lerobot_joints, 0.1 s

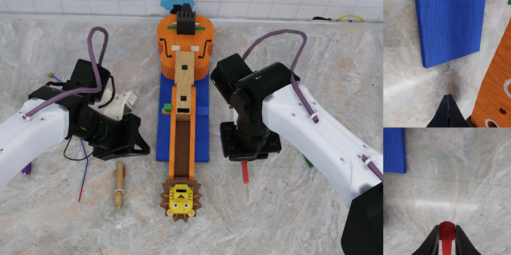R joints 31 115 99 -73 0 25, 331 -110 98, 1 -1 -100, 10 -99 2, 15. L joints -18 109 75 -40 37 -22, 352 88 76, 3 -64 -77, -2 -77 64, 0. Camera 1 8 841, 47 -2 -88, 1 -100 2
{"right_j1.pos": 31.1, "right_j2.pos": 115.4, "right_j3.pos": 98.6, "right_j4.pos": -73.1, "right_j5.pos": 0.0, "right_j6.pos": 24.7, "right_grip.pos": 16, "left_j1.pos": -18.1, "left_j2.pos": 109.5, "left_j3.pos": 75.3, "left_j4.pos": -40.4, "left_j5.pos": 37.1, "left_j6.pos": -22.0, "left_grip.pos": 0}

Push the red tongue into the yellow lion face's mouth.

{"right_j1.pos": 43.9, "right_j2.pos": 102.9, "right_j3.pos": 91.2, "right_j4.pos": -60.6, "right_j5.pos": 16.8, "right_j6.pos": 41.5, "right_grip.pos": 0, "left_j1.pos": -20.3, "left_j2.pos": 87.3, "left_j3.pos": 55.2, "left_j4.pos": -19.5, "left_j5.pos": 43.4, "left_j6.pos": -26.9, "left_grip.pos": 0}
